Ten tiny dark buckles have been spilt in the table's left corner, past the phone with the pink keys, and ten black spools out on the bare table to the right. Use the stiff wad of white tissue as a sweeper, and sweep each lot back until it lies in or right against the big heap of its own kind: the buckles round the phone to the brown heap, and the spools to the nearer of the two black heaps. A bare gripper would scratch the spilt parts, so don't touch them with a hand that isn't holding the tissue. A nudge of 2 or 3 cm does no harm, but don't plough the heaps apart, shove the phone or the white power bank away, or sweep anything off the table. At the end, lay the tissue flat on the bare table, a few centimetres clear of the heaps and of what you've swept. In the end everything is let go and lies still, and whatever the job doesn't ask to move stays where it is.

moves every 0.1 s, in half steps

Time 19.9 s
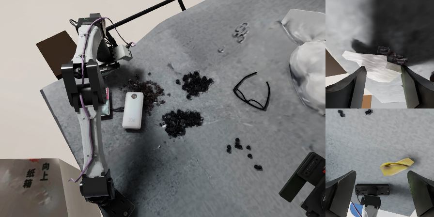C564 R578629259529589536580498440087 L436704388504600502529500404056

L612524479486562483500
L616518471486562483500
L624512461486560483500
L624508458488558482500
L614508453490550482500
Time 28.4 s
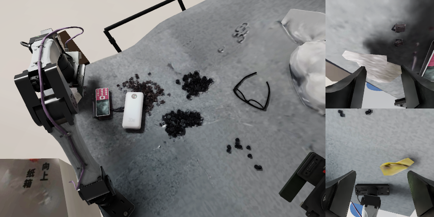C564 R578629259529589536580498440087 L415698359501600503600498504056

L503580501493494497500
L503582501493498497500
L509570513493504497500
L515556526493510497500
L519544538493518497500
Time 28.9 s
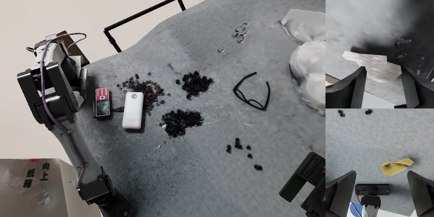C564 R578629259529589536580498440087 L414704360501600502600499505056

L527544549492526496500
L537542554491538494500
L545544554490548492500
L549542549490554492500
L548542542490558492500
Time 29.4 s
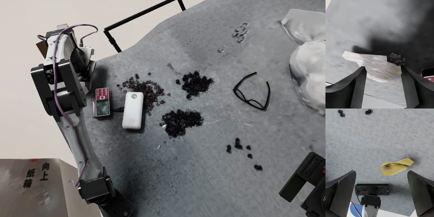C564 R578629259529589536580498440087 L419704371500600503599501484056

L545542534490560492500
L544542528489560491500
L542540522489562491500
L544542518489562491500
L546542514489562491500
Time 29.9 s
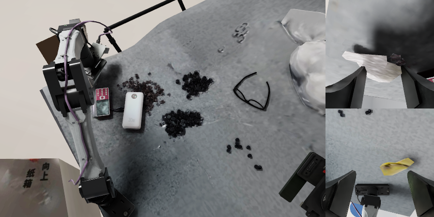C564 R578629259529589536580498440087 L424704377500600502589501454056

L549542515489562491500
L551542511488562489500
L553542510489564488500
L557542505489564488500
L562542501489564488500
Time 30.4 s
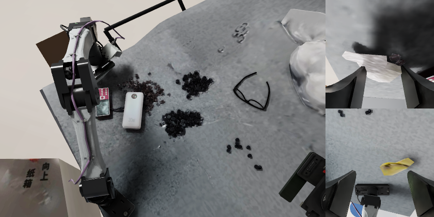C564 R578629259529589536580498440087 L430704381500600502568502427056

L568542497490564485500
L573542493490564482500
L591536491490558482500
L603532487491554480500
L613526480492538481500
